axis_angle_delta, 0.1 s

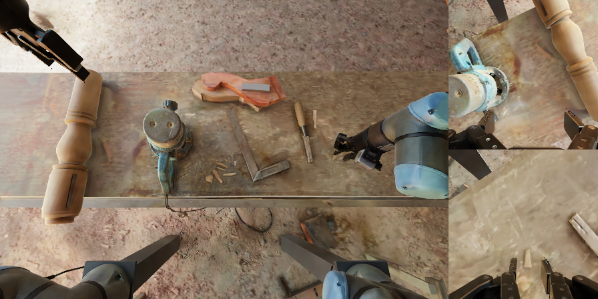R 422 -377 48, 0 0 -100, 56 83 0, 32. L 529 363 348, -1 0 -100, 42 91 0, 84. Camera 258 32 669, 28 0 -96, 0 -100 0

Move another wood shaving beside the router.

right position: 0.1 0.0 -1.6; rotation: 0.00 0.00 1.00 0.9; gripper: 3.1
left position: 0.0 0.0 0.0; gripper: 8.4
